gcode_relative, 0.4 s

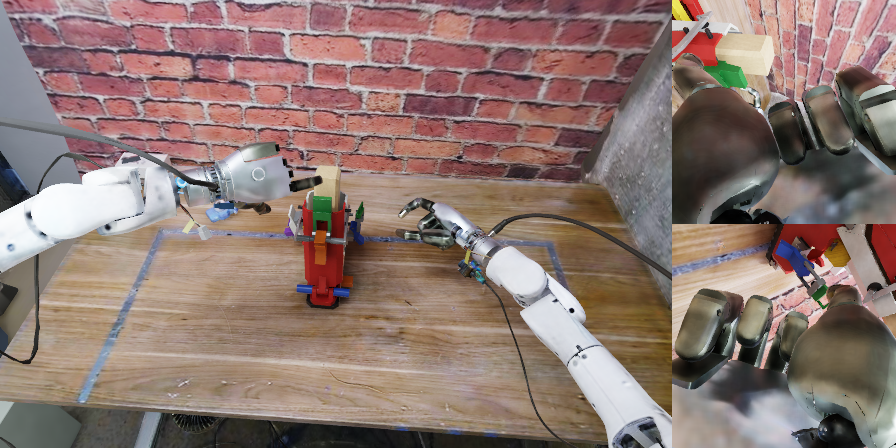R 688 -126 175, 15 92 -35, -98 17 4, 38, tips -2 -137 247, -1 -185 249, 12 -136 156, 36 -137 150, 50 -146 133. L 605 103 346, 73 -10 -68, 31 -84 45, 93, tips -54 120 230, -54 228 225, -16 150 130, 6 152 125, 21 163 111. Camera 35 -25 880, 68 4 -74, 7 -100 0

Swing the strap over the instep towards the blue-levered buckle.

T1 G91 G1 X18.8 Y15.3 Z-41.1 A-9.8 B-2.3 C0.0 S39.6
T2 G91 G1 X23.5 Y39.7 Z-11.1 A-8.9 B9.8 C8.3 S95.8
